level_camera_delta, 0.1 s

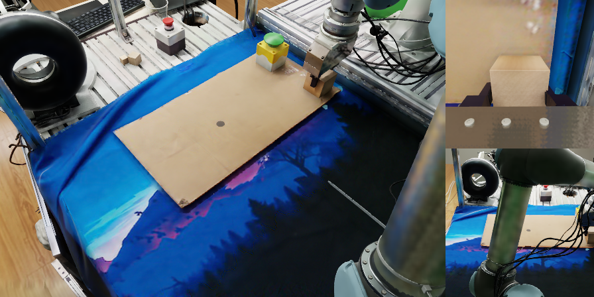R 292 577 695, 0 100 0, 75 0 66, 59. Camera 629, 2 79 61, 100 -2 0

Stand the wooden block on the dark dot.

R500500500500500500459
